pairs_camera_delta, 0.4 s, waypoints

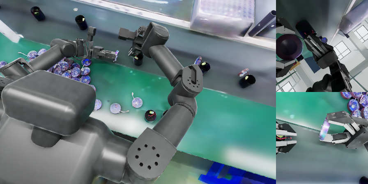R -37 -221 946, -42 24 88, 6 -95 29, 13. L -129 -206 930, 98 21 0, -8 34 -94, 60. Camera 921, 1 -29 -96

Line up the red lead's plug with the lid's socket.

R: position x=-2 y=+3 z=+7 rotation rx=-0.1 ry=+0.0 rz=+0.0 grip=-1 | L: position x=+0 y=+0 z=+0 grip=-41
